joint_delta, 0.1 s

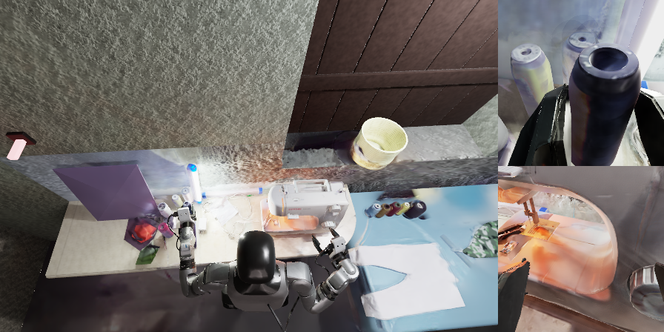R joints 15 -16 -71 -39 24 48 80, 170 -280 205, 89 38 -26, 38 -92 -4, 80. L joints 3 38 24 -19 -40 31 5, 319 322 128, 95 17 -27, 18 -98 1, 38. Camera -91 40 1217, 50 -1 -86, 0 -100 1

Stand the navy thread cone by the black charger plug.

L500499505496500496503462
